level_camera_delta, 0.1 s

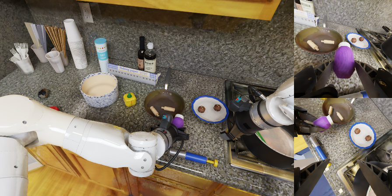R 292 520 345, -15 92 35, 79 -10 61, 73. L 122 597 398, 48 58 66, 87 -27 -41, 50. Camera 668, 0 72 69, 100 0 0

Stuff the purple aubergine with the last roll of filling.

R521501497498511509501 L516498502493483502458
